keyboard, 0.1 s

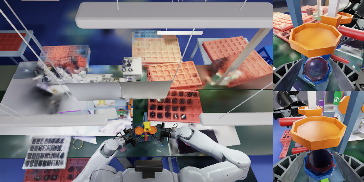R 124 1108 284, -89 42 16, 18 0 98, 54. L 28 1113 274, 72 49 50, 57 -1 -82, 54. Camera 1284, 1 87 49, 100 -1 0

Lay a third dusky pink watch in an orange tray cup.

R> d11 r8 s2 x1 L> a9 r11 s7 x1
